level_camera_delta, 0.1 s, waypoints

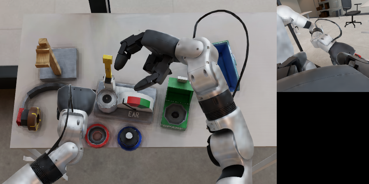R -21 753 307, -74 20 -64, -60 21 77, 55, tips -28 53 130, -29 118 127, -56 47 56. L -131 939 271, -3 99 -13, 26 14 96, 61, tips 14 42 127, 14 113 132, 44 34 51. Camera 1029, 0 94 34, 100 0 0

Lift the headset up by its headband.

R500499500501500500505t500502500i500499500 L475511507497489501511t500499500i500501500
